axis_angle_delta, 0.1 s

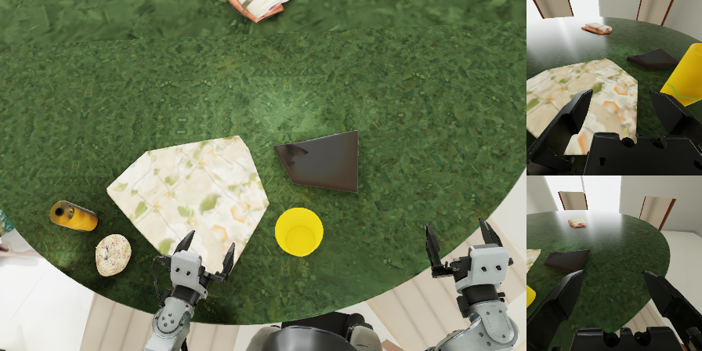R 308 -203 160, 93 27 -26, 28 -96 -2, 82. L 213 229 96, 93 -13 -35, -13 -99 3, 81. Camera 145 24 866, 27 16 -95, 19 -97 -11

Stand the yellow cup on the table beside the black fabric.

right position: 0.0 0.0 0.0; rotation: -0.21 -0.47 -0.85 0.1
left position: 0.1 1.7 0.5; rotation: 0.10 0.35 0.93 3.9; gripper: 8.2
